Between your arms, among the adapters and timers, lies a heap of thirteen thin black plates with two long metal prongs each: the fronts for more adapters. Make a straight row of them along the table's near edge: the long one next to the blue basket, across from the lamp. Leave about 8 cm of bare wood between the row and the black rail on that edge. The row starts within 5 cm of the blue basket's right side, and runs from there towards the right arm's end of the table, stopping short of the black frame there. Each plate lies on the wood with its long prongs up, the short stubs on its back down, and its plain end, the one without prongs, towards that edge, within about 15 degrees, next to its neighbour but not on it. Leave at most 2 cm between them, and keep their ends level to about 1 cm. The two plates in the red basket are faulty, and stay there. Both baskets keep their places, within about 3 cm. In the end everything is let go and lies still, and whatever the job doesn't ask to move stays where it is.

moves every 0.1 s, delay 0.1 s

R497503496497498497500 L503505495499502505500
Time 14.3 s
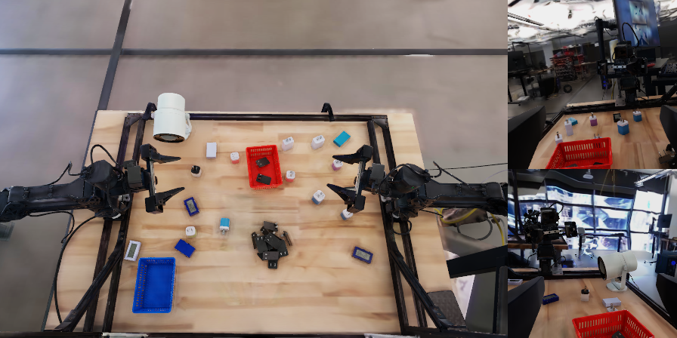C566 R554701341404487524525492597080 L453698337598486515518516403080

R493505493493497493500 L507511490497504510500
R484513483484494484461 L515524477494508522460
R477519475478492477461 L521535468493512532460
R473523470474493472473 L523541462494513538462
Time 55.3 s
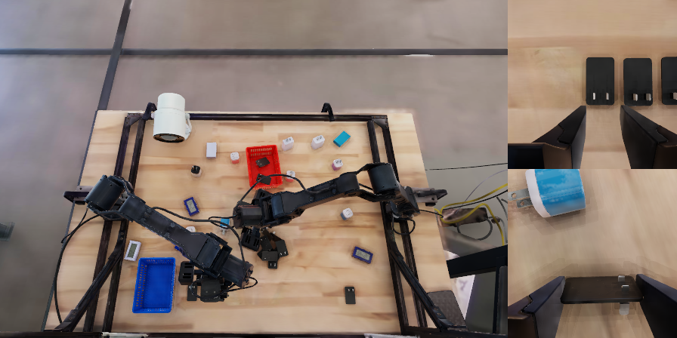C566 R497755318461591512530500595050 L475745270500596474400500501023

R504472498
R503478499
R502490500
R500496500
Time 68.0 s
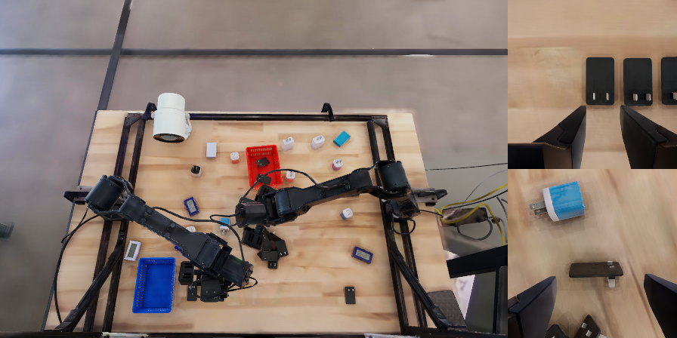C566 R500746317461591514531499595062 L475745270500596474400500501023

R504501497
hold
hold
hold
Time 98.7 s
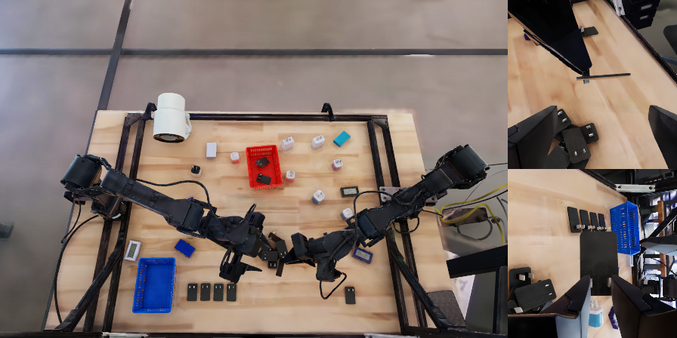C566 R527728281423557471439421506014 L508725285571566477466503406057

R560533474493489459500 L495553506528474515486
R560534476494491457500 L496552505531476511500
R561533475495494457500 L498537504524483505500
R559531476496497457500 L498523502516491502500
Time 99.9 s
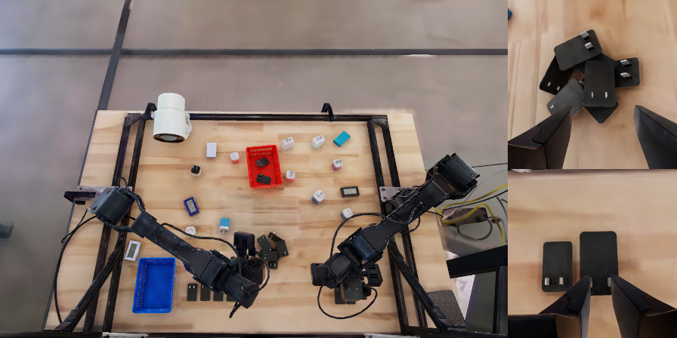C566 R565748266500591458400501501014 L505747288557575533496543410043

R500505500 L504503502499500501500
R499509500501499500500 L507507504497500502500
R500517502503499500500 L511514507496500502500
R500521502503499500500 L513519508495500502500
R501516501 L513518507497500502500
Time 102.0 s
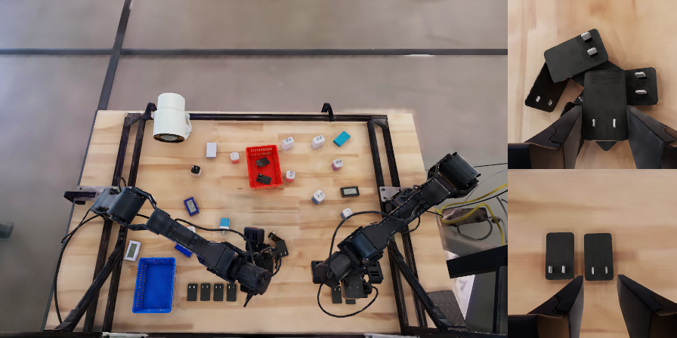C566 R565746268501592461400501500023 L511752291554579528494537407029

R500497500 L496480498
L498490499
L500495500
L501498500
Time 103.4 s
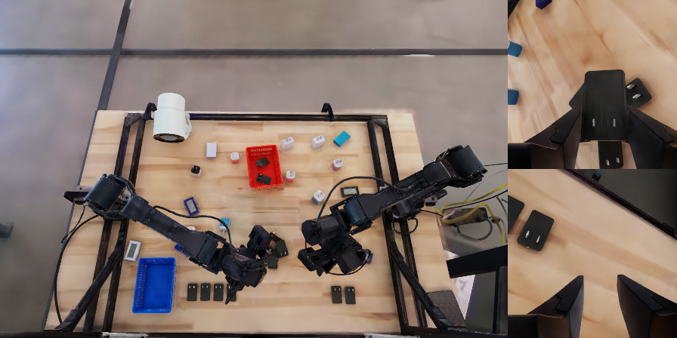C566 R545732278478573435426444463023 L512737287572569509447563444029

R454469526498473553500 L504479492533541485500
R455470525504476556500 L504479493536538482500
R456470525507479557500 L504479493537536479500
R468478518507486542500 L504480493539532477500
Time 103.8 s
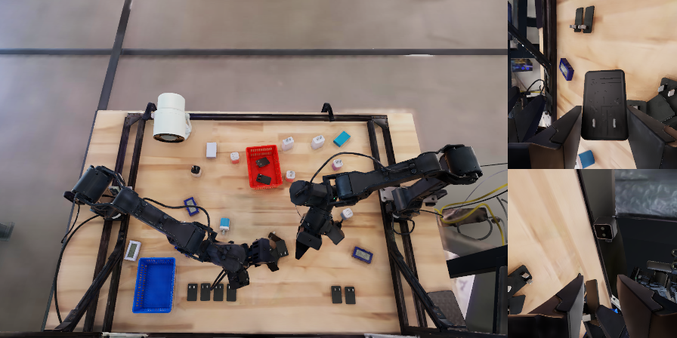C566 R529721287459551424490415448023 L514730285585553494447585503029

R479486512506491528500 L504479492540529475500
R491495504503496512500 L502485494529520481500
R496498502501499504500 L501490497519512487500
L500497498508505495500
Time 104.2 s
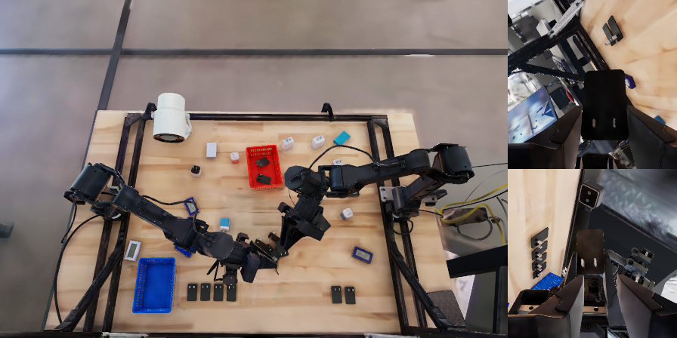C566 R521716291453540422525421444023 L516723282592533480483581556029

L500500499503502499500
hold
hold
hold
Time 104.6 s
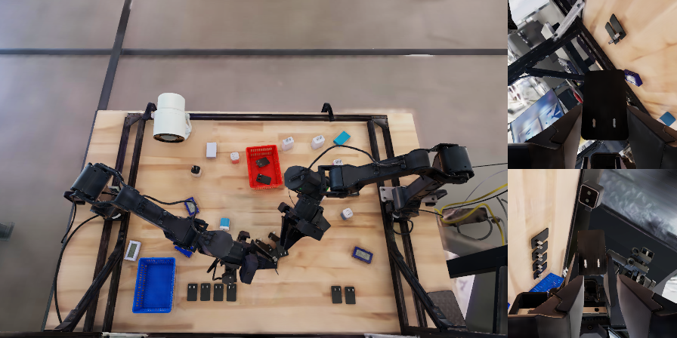C566 R521716291453540422524420445023 L516723282592532479486579560029

hold
R497502497500501502500
R495504494500501503500
R490509489500502506500
R487512485500502508500
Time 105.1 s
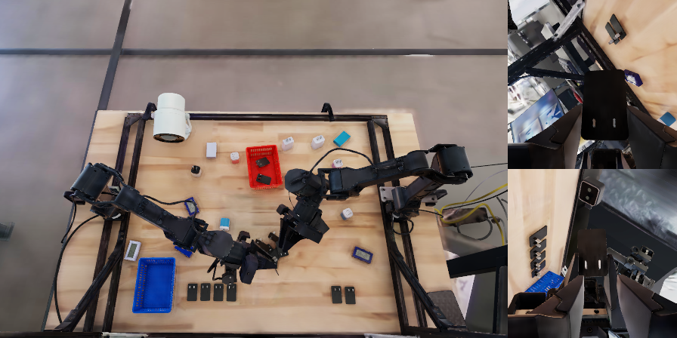C566 R520718289451538422526421444023 L516722282592532479487579560029

R487511485500502505500
R490508487
R494504492
R496502496
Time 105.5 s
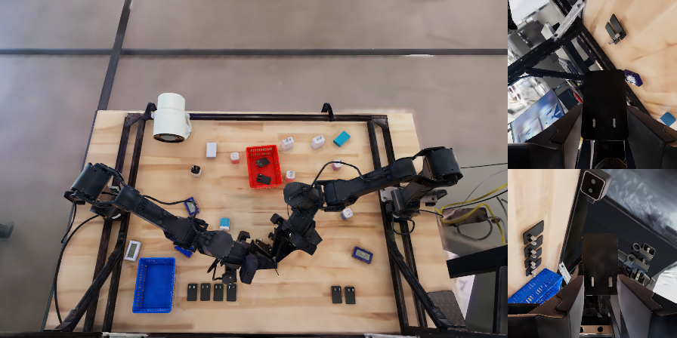C566 R515722284447536423529423444023 L516723282592532478487579560029

R498501498500500501486
R499501500500500501486
R500500500500500500491 L501500503
R500501501500500500495 L501499501
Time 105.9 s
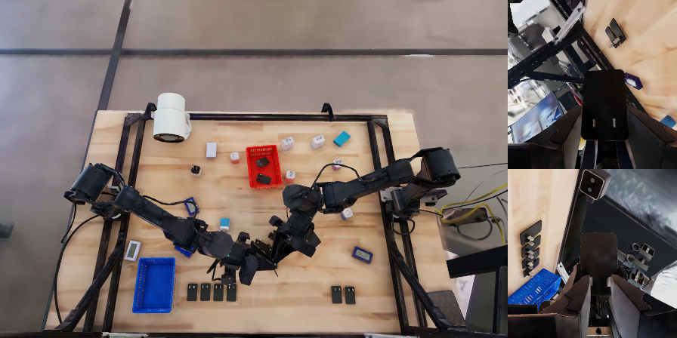C566 R515722283447535423530423444014 L515723281592533478487579560029

R499500501500500500495
R500501500500500500495
R499500500500500500504 L500499501500500499516
L500500500500500500516
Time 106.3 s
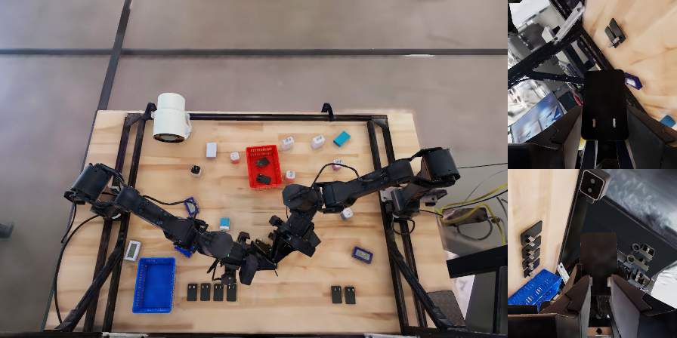C566 R515722283447535423530423444014 L516723282592532478487579560033

L500500500500500500511
L498501497
hold
hold
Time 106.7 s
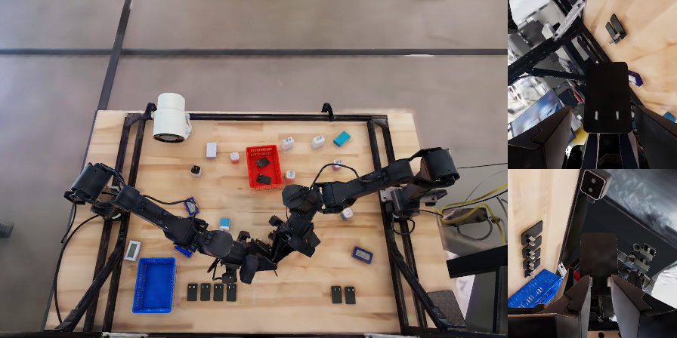C566 R514722283447535423530423444014 L516722282592532479487579560044

hold
R503501500 L495499501
R506502499 L491498502
R517509494497504486500 L484499506497498504500
R525515490494507474500 L479500510493497509500
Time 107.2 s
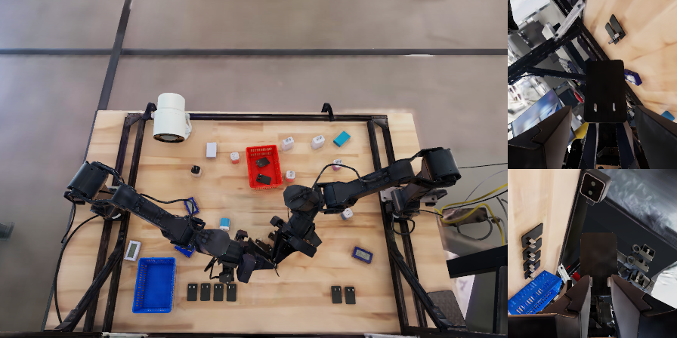C566 R517723282448537423526421445014 L512722283592533479486579559044

R532522486491514458500 L486513516484492521500
R535525484491518449500 L495524520477487531500
R537527483493522445500 L500528521472482536500
R537526483496524447500 L501528521471479536500
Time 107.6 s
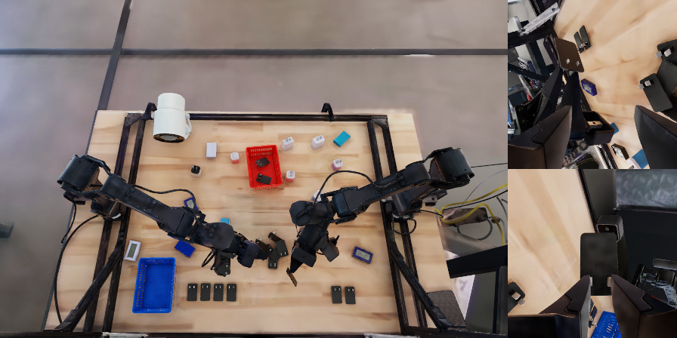C566 R530731277460557428468418453014 L508728289581555481453581535044

R537526483502527450500 L501530521472474537500
R538526484505529451500 L501531521474471538500
R537526485510530456500 L501529521476468538500
R536525485513530459500 L500529521477466537500
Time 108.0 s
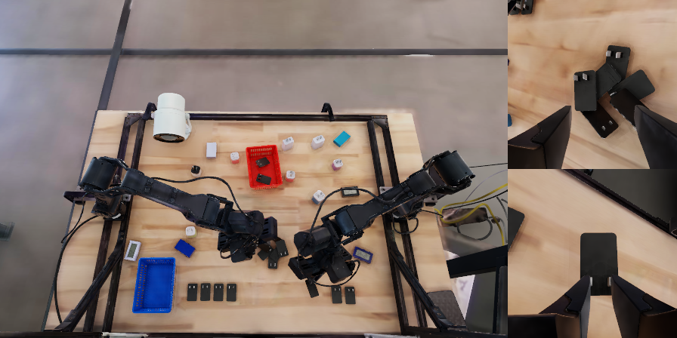C566 R547743270487582445406471480014 L508741299548586480413543475044

R526518488511522472500 L500520514484474526500
R516512493508515483500 L500513508491483517500
R507506498504506493500 L501504502497494507500
R502501499501502498500 L500502501499498502500
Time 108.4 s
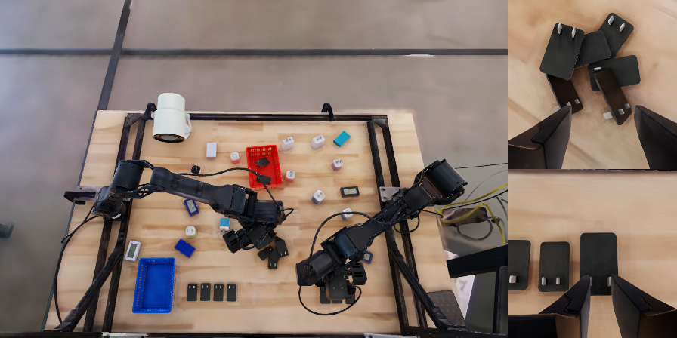C566 R554748266500591458400499500014 L508747303529593478416514447044

hold
hold
hold
hold
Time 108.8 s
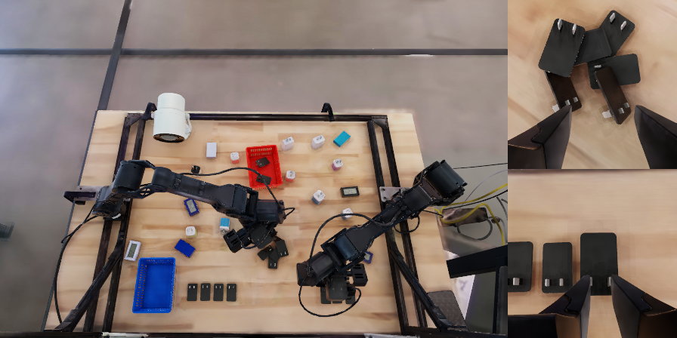C566 R555748266500591458400500501014 L508747303529593477417513446044

R501506502 L493496501499496499500
R500510502498499499500 L486493502498492498500
R500516502 L470486506494482495487
R500520501497498500500 L456480509492474492487
R501516500 L448478510489470491491
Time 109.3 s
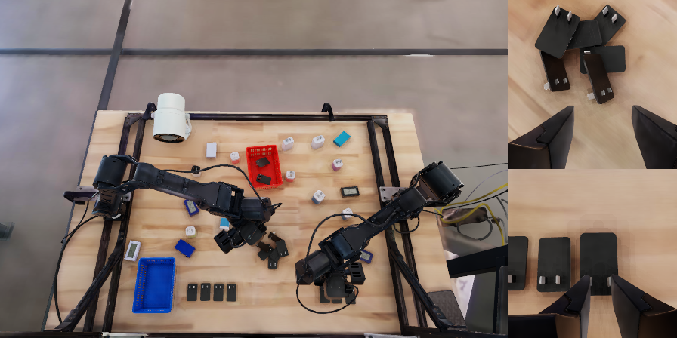C566 R555754267501590456400501500014 L497742305540589479431514429033

R500508500 L448477510487470490500
R499502499500500500514 L448477510485471490500
R500501500500500500509 L449476511483472490500
R500500499500500500505 L463483508487480492500
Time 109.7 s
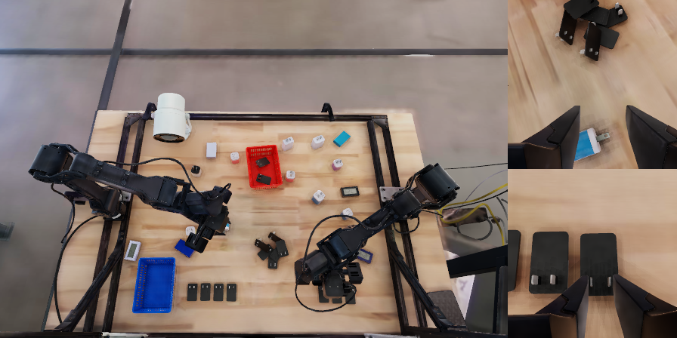C566 R555756267502589455400501499024 L476731308560579484467506406032

L476490506491487495500
R499494501 L490495502496494498500
R499489502 L497499501
R499477504500502500500
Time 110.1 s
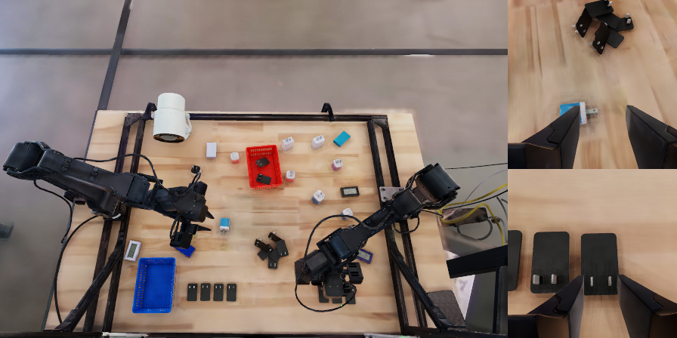C566 R555755268502589455400502499023 L470729310565575486480499402032

R498468507500503500500
R485472514499520495492
R474481520499536490492
R463489524496551487495
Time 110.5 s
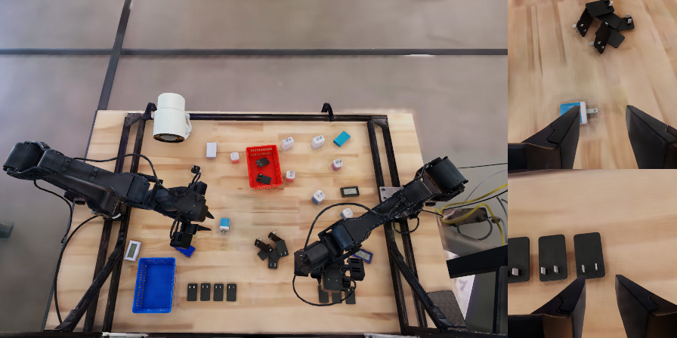C566 R549744273496589455404508525017 L470729310565575486479499402032

R460494526495556485500
R457495528492558485500
R457495528491558485500
R457495527488558486500
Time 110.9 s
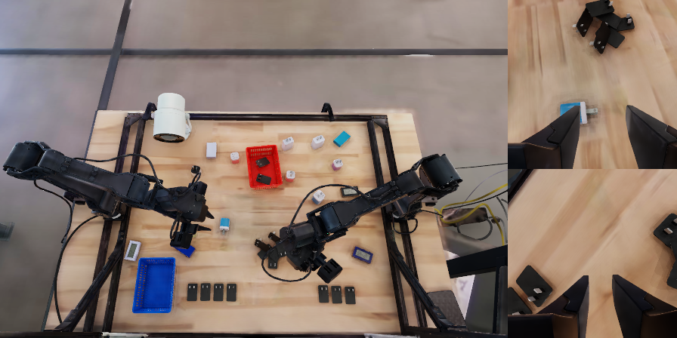C566 R532742283478588458453529584016 L470729310565575486479499402032

R457495527486558487500
R457495528484557488500
R459495527483556489500
R470496519487540493500
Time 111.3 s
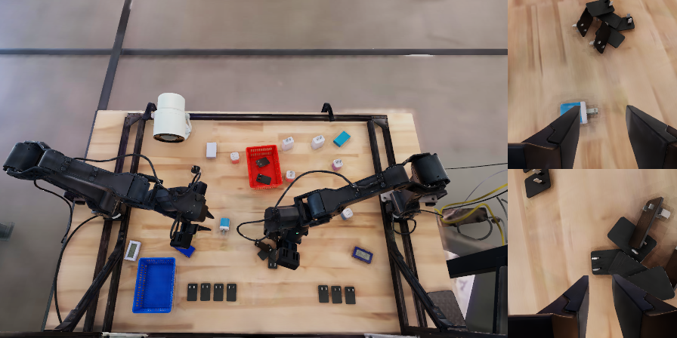C566 R515740294462585465532548582016 L470729310565575486479500402032

R481498512491525496500
R492499505496510498500
R497499501499503499500
hold
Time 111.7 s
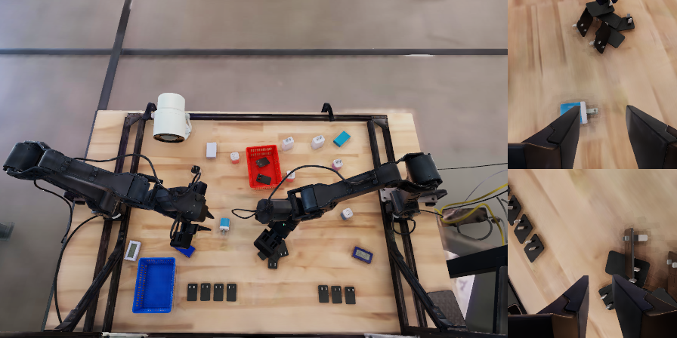C566 R510740297458585468551552569016 L470729310565575486479500402032

hold
hold
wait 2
R501505502
R502508503
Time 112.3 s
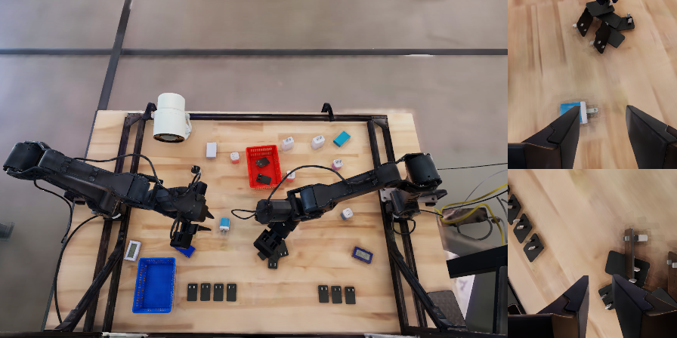C566 R510740297458585468551552569016 L470729310565575486479500402032

R503519507500501501500
R504527510
R502527507
R498520502
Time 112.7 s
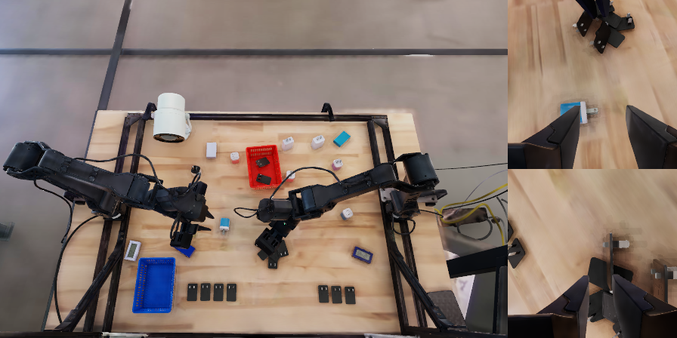C566 R511749301457584469551552569016 L470729310565575486479500402032

R495515497
R494513495
R495508496
R497506498
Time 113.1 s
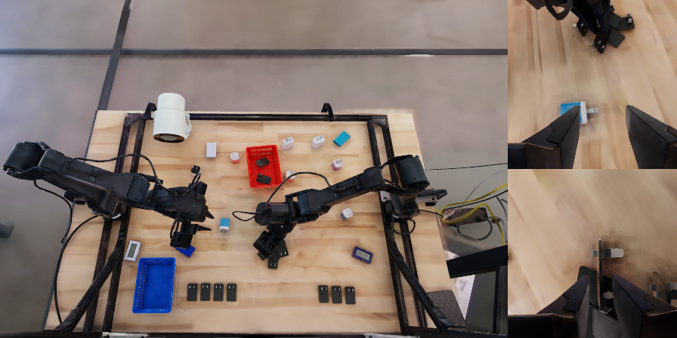C566 R510754299457584468550552569016 L470729310565575486479500402032

R498502499500500501484
R500500500500500501484
R500500501500500500494
hold
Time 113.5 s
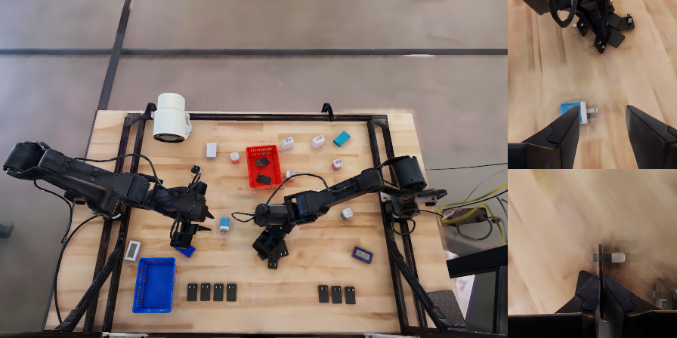C566 R509755299456584468550552569002 L470729310565575486479500402032

hold
hold
R501496500
R502492501
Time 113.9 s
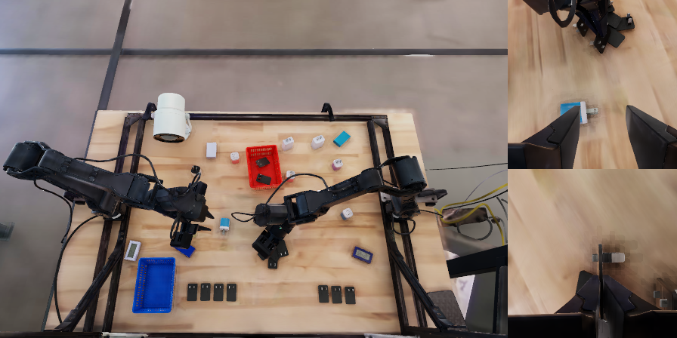C566 R509755299456584468550552569002 L470729310565575486479500402032

R504481503
R505471504
R505474504
R504480502
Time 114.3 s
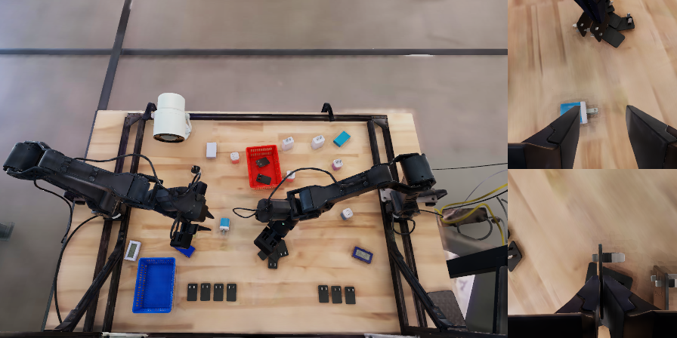C566 R511746300456584468551552569002 L470729310565575486479500402032

R502491500
R500496500
hold
hold
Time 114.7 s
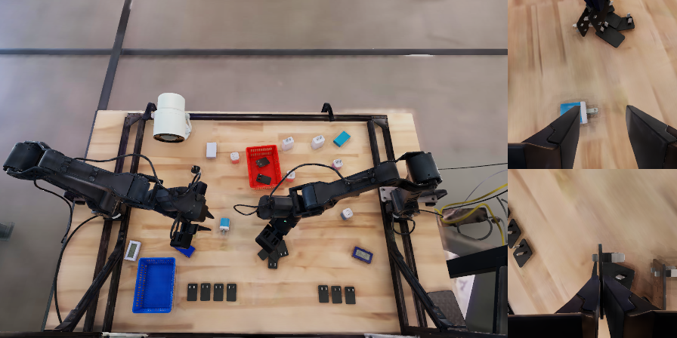C566 R511743300456584468550552569002 L470729310565575486479500402031

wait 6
R498496502507497502499 L504496501495498503500
R495494503514494504499 L508493502490495505500
R488485507533487507499 L518485505476486513495
R483477511548482509499 L526479507464480521495
R480472515557479508499 L530474509457476524500
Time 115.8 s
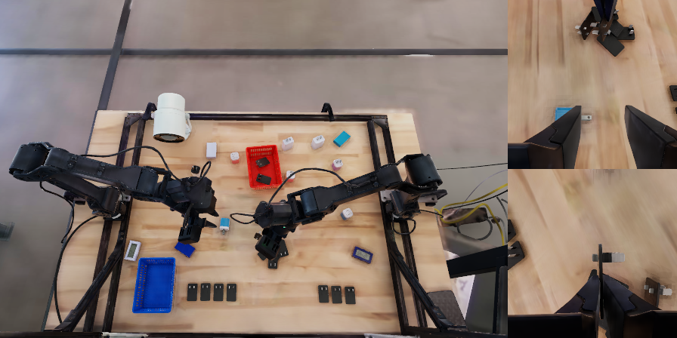C566 R507738302452587495532523592002 L477723312556579474500469405028

R480472514558479505499 L529474508457475525500
R480473513558481501499 L521481506469481518500
R480472513557483499499 L513488504481488511500
R486479510541489498499 L505497501492496505500
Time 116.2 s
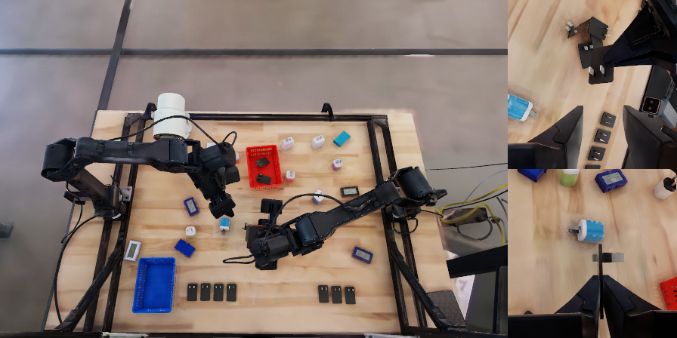C566 R498727307442569544504449586002 L487715314547575454535436432027

R492486506526494498499 L502499500497499502500
R496494503511498500499
R498498502504500500499
hold
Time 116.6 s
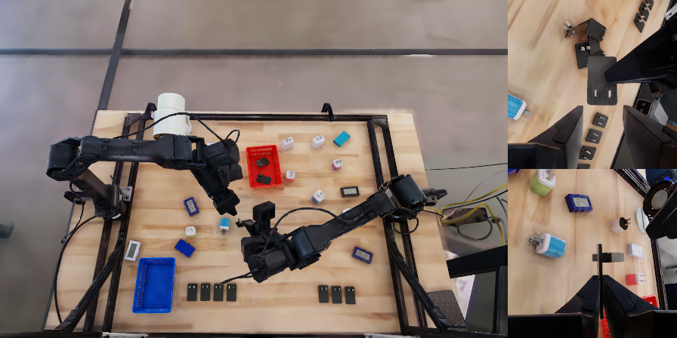C566 R496724309439558555498430572002 L487714314546575452537435434027

hold
hold
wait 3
L501503498
L503505496499501500500
